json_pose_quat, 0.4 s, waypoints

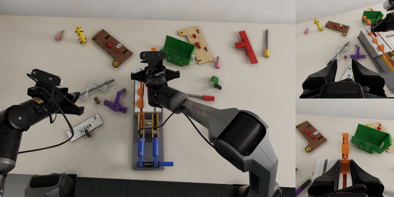R 414 15 106, 73 5 -69, 7 -100 0, 20. L 255 259 218, 63 -22 -75, -33 -94 0, 33. Camera -3 12 840, 38 3 -93, 5 -100 -1
{"right": {"position": [0.414, 0.015, 0.106], "rotation": [0.013, -0.918, -0.031, -0.395], "gripper": 0.020}, "left": {"position": [0.255, 0.259, 0.218], "rotation": [0.060, 0.921, -0.155, 0.352], "gripper": 0.033}}

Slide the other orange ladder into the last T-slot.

{"right": {"position": [0.363, 0.012, 0.105], "rotation": [0.007, -0.918, -0.030, -0.395], "gripper": 0.017}}
